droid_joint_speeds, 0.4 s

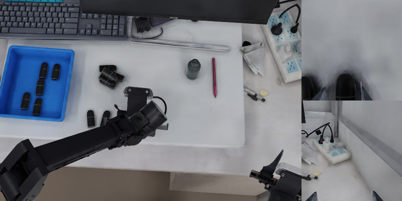R joints -15 4 3 -4 3 -6, 233 -374 112, 94 -31 -11, -30 -95 11, 57. L joints -49 108 74 -35 -22 -43, 327 30 13, 47 -1 -88, -2 -100 0, 38. Camera -1 -39 1110, 33 3 -94, 10 -99 0

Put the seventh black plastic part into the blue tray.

[0.00, 0.00, 0.00, 0.00, 0.00, 0.00, 0.36, 0.00, -0.01, 0.01, -0.02, 0.00, 0.00, 0.59]
